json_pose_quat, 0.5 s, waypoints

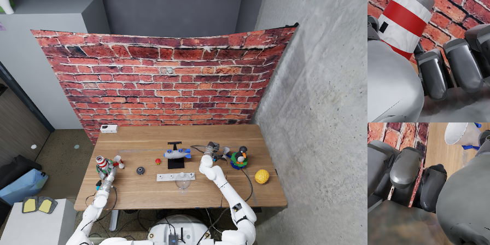R 668 -317 153, 25 -93 -27, -97 -25 -3, 60, tips -74 -129 230, -69 -203 231, -30 -140 134, -6 -137 140, 10 -146 127. L 592 548 142, 63 65 43, 71 -70 2, 52, tips -65 141 220, -65 206 220, -28 154 120, -7 157 116, 12 162 110. Camera -71 -41 1339, 65 0 -76, -2 -100 -1
{"right": {"position": [0.668, -0.317, 0.153], "rotation": [0.361, 0.623, -0.496, 0.486], "gripper": 0.060, "thumb": [-0.074, -0.129, 0.230], "index": [-0.069, -0.203, 0.231], "middle": [-0.030, -0.140, 0.134], "ring": [-0.006, -0.137, 0.140], "little": [0.010, -0.146, 0.127]}, "left": {"position": [0.592, 0.548, 0.142], "rotation": [0.322, -0.490, -0.213, -0.782], "gripper": 0.052, "thumb": [-0.065, 0.141, 0.220], "index": [-0.065, 0.206, 0.220], "middle": [-0.028, 0.154, 0.120], "ring": [-0.007, 0.157, 0.116], "little": [0.012, 0.162, 0.110]}}

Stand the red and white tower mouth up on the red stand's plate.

{"right": {"gripper": 0.062, "middle": [-0.030, -0.139, 0.134]}, "left": {"position": [0.593, 0.548, 0.138], "rotation": [0.323, -0.487, -0.209, -0.784], "gripper": 0.076, "thumb": [-0.065, 0.140, 0.220], "middle": [-0.028, 0.153, 0.120]}}
